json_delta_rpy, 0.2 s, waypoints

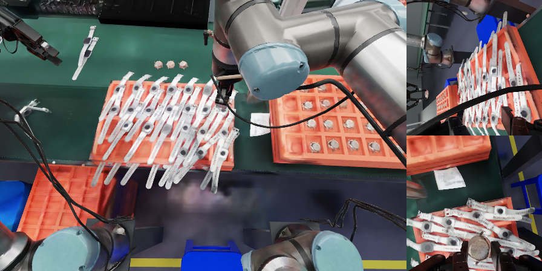R 382 -56 275, 1 0 -100, -97 25 -1, 35. L 535 456 258, -37 -78 -50, 22 45 -87, 53. Camera 72 -6 755, 39 1 -92, 2 -100 0

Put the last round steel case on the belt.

{"right": {"position": {"x": 109.0, "y": 61.7, "z": 10.0}, "rotation": {"roll": 1.1, "pitch": -1.4, "yaw": -2.3}, "grip": 0.00}, "left": {"position": {"x": 0.4, "y": 0.5, "z": -0.5}, "rotation": {"roll": -0.5, "pitch": 0.4, "yaw": 0.4}}}
